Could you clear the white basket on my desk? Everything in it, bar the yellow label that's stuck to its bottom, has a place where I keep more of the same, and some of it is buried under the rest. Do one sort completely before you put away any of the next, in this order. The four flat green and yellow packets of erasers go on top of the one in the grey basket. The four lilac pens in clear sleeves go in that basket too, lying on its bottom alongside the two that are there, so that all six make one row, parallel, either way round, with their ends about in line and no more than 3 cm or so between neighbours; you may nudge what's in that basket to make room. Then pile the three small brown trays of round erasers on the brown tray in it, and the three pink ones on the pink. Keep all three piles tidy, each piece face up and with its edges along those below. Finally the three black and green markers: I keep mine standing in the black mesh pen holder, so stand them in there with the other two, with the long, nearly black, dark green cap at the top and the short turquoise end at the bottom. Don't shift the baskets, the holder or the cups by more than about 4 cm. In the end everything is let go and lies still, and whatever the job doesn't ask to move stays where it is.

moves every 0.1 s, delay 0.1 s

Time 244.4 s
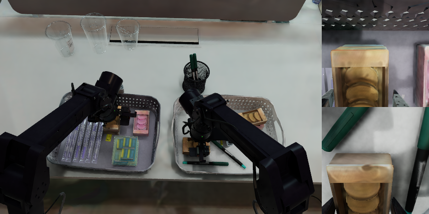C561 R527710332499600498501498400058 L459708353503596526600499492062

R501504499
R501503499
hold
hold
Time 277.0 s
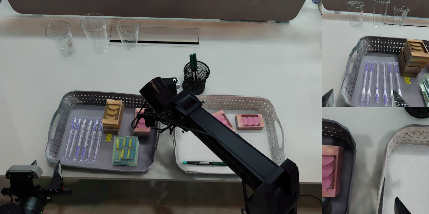C561 R507685346498590544600498509061 L424678307503525597600494498061

R565500499503484501500
R566501499503484501500
R566504498503484501500
R559514498502486501500
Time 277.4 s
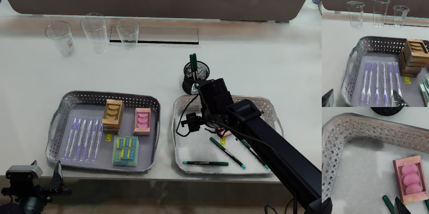C561 R534685345489588545597499526061 L424678307503525597600494498061

R553522498502488500500
R535525498501490500500
R522522499501493501500
R507512500501495501500
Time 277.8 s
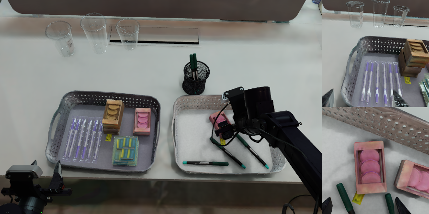C561 R554693344484588545593499537061 L424678307503525597600494498061

R501505501
R498502501
R498503500
R498503500
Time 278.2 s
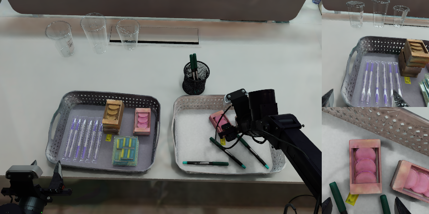C561 R555694345483588545592498539061 L424678307503525597600494498061

R498503500
R499503499
R499502499
hold
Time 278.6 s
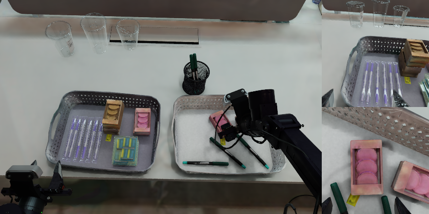C561 R555695345482587545592499540061 L424678307503525597600494498061

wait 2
R497509508
R493517516500499500500
R491527521501498500500
R491531524502497501500
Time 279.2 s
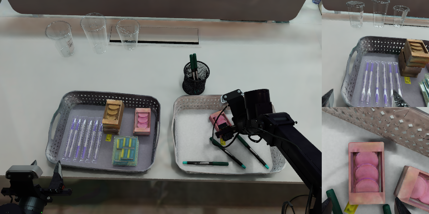C561 R553701348481588543591499541061 L424678307503525597600494498061

R494527516
R497519508
R499510504
R500508502
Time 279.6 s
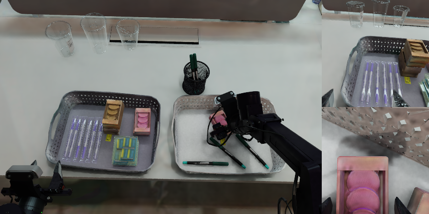C561 R551711352480588544590500543061 L424678307503525597600494498061

R500503501
hold
R500500500500500500494
R500500500500500500494
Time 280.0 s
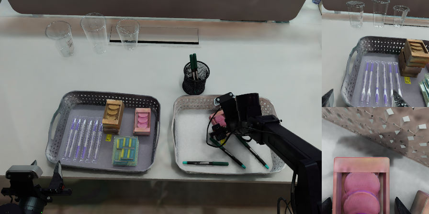C561 R551712353479587544590500543060 L424678307503525597600494498061

R500500500500500500487
R500500500500500500487
R500500500500500500487
R500500500500500499487
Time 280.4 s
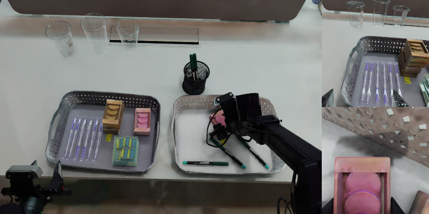C561 R551712353479587544590500543051 L424678307503525597600494498061

R500500500500500499494
R500500500500500500494
R501489500500500500494
R501478500500500500504
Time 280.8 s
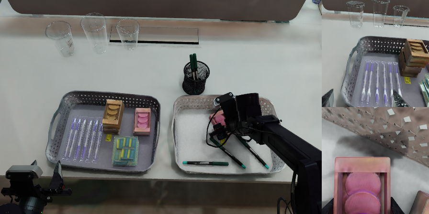C561 R551712352479587544590500543051 L424678307503525597600494498061

R497462500
R494451501
R492458499
R494470498
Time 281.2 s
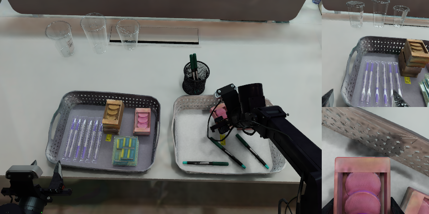C561 R550699353479587545590499544051 L424678307503525597600494498061

R497486497
R500493498
R501495500
R501495501
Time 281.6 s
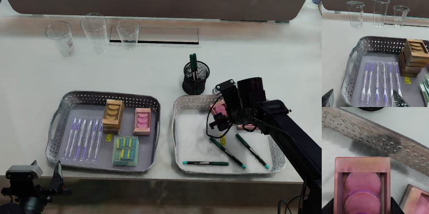C561 R548694352479588543590500544051 L424678307503525597600494498061

R501495501
R501495502
R500495501
R500497501
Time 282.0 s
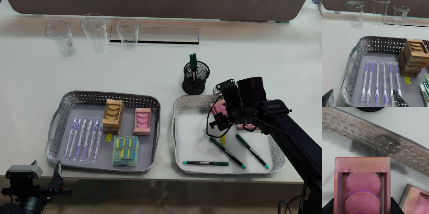C561 R548694352479588544590500544051 L424678307503525597600494498061

hold
hold
hold
R490492500500502500500
R480483500500503499500
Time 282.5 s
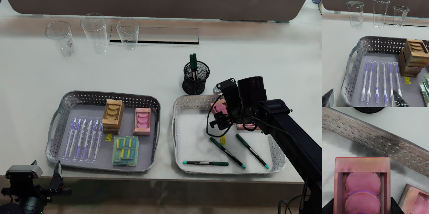C561 R548693353480587544590499543051 L424678307503525597600494498061

R458481499499507500500
R445484498498511500500
R434495497497515500500
R433502497497519499500
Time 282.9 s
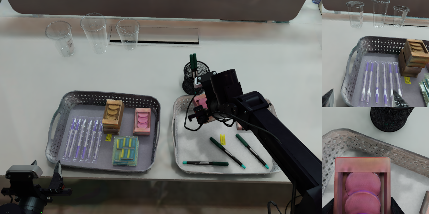C561 R530685353483587546593499536051 L424678307503525597600494498061

R433505497498521499500
R434505498499521499500
R436507498500520499500
R437510498500519499500
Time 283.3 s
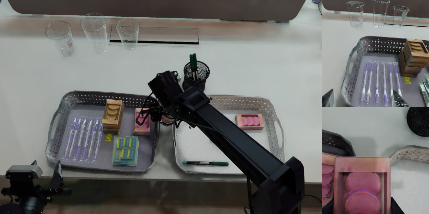C561 R501685352493588548599499515051 L424678307503525597600494498061

R453520498500515498500
R470530497499511498500
R491532500499507497500
R502527502501504498500
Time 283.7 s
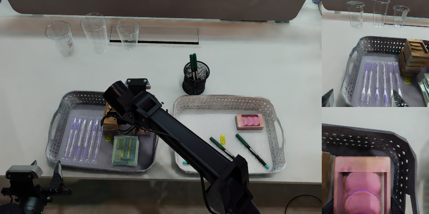C561 R481692350500588548600499501051 L424678307503525597600494498061

R504518504502502499500
R502509505
R501499505
R502498503
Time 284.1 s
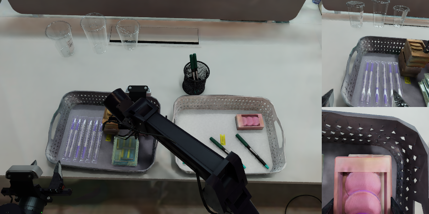C561 R482700350502588547600498499051 L424678307503525597600494498061

R503497503502501499514
R503497502501501499511
R503498502501501499507
R503499502
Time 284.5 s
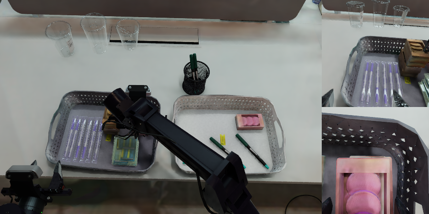C561 R482700351502588548600498499061 L424678307503525597600494498061

R503500501
R502500500
hold
hold
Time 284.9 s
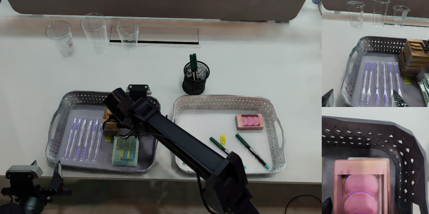C561 R482699351503588548600498498061 L424678307503525597600494498061

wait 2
R500487500
R500475500501500501500
R513471500500495497500
R526474499498491492500
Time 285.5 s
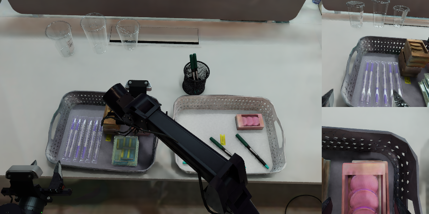C561 R482693351502587549600498498061 L424678307503525597600494498061

R544480500496484486500
R557490500493478481500
R560499500490473478500
R557501500488470477500
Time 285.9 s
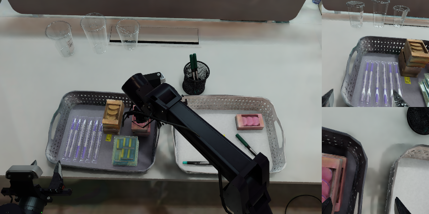C561 R500686352510588546597480517061 L424678307503525597600494498061

R554502498485468477500
R553503497484466477500
R554503496482466477500
R554502497481466478500
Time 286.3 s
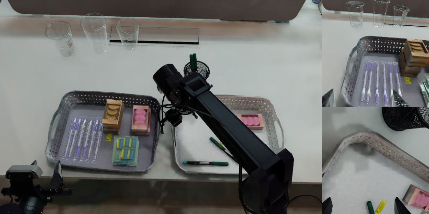C561 R522686353521591536574461555061 L424678307503525597600494498061

R554502497480466480500
R556501497480466481500
R557503497479466483500
R559504498479467484500
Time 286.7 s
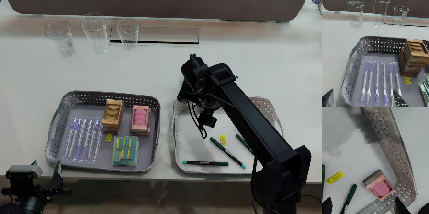C561 R543686353531592525536464586061 L424678307503525597600494498061

R556510498480471487500
R553515498482474489500
R537519499487481493500
R523519500491487496500
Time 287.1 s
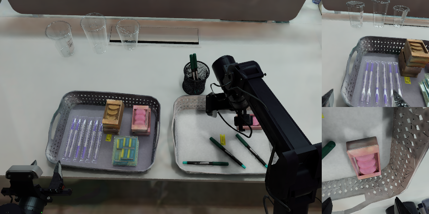C561 R565690353540590515503483598061 L424678307503525597600494498061

R508512500495492499500
R502505500498496500500
R499503499
R499502499
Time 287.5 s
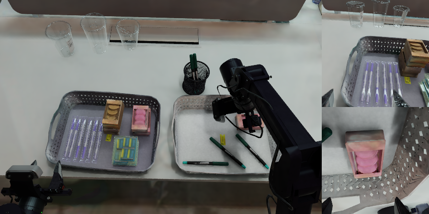C561 R569693354541590514494487599061 L424678307503525597600494498061

R499502499
R499502498
R499502499
R499501499
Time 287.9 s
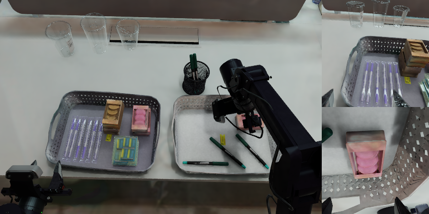C561 R569693353541590514493488599061 L424678307503525597600494498061

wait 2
R502511502
R505522505499498500500
R507534508
R508543509500497500500
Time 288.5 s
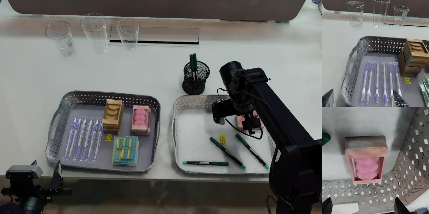C561 R570698354540590514492488599061 L424678307503525597600494498061

R505537506
R502526505
R500516503
R500513501
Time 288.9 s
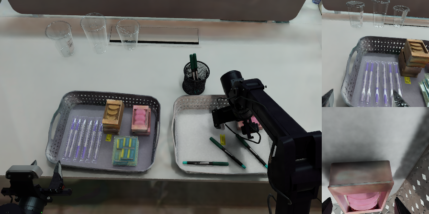C561 R572709356540590515490488599061 L424678307503525597600494498061

R500508500
R500505500
R500504500499500500494
R500504500499500500494
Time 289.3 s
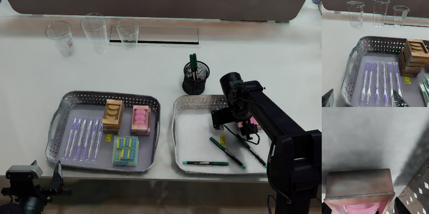C561 R572711356540590516489488599060 L424678307503525597600494498061

R500504500499500500487
R500502500499500500487
R500501500500500500487
R500501500500500500487
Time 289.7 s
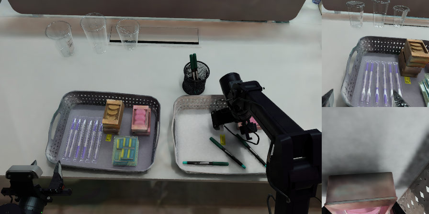C561 R572712356540590515489488599052 L424678307503525597600494498061

R500501500500500500494
R500501500500500500494
R500490500500500500494
R500479500500500500504
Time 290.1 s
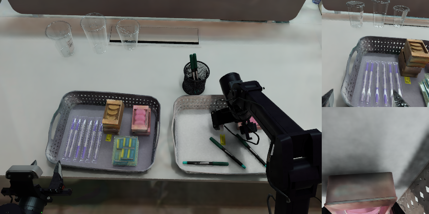C561 R572712356540590515489488599052 L424678307503525597600494498061

R498462499
R494451499
R492455498
R493467496
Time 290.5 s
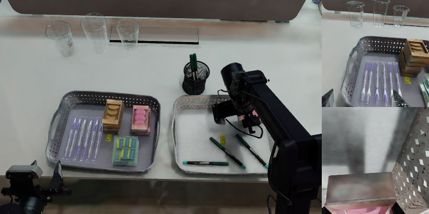C561 R569697357539591516488488599052 L424678307503525597600494498061

R497483496
R500491497
R501495498
R501496499
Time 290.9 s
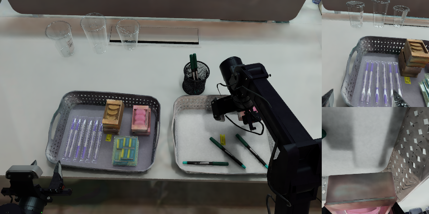C561 R569694356540591515488489599052 L424678307503525597600494498061

R500496500
R500496500
R500496500
R501496500
R501497500
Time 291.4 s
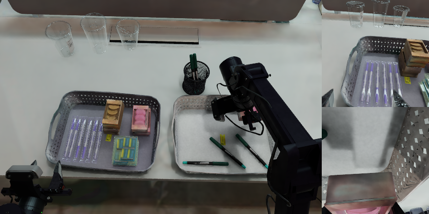C561 R569694356540591514489489599052 L424678307503525597600494498061

hold
hold
hold
R488499500499498501500
R477498499499495501500
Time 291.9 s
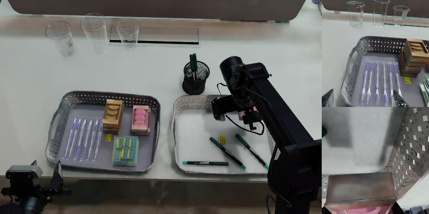C561 R568693356540590515489488599052 L424678307503525597600494498061

R459498497498487503500
R448499494496481504500
R441497495495475505500
R439496495495471505500
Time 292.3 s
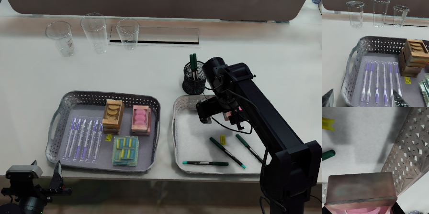C561 R553690355534592521472489595052 L424678307503525597600494498061

R441498495495467504500
R442500495496465503500
R442499497498463503500
R441498498500462503500
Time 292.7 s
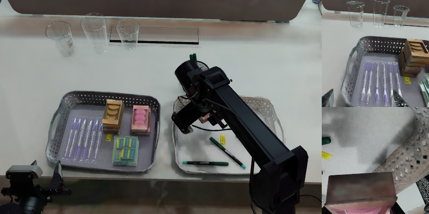C561 R531687352520594528437490577052 L424678307503525597600494498061

R441498498501462502500
R440498498503463501500
R439498497504464500500
R438497497505465500500
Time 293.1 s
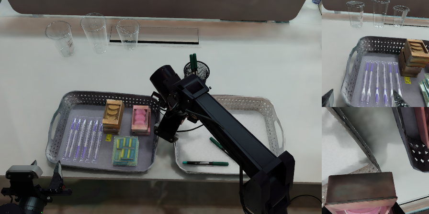C561 R509685350503593536409488540052 L424678307503525597600494498061

R439499497505470499500
R440502498504474498500
R455510498502481498500
R471518496500487497500
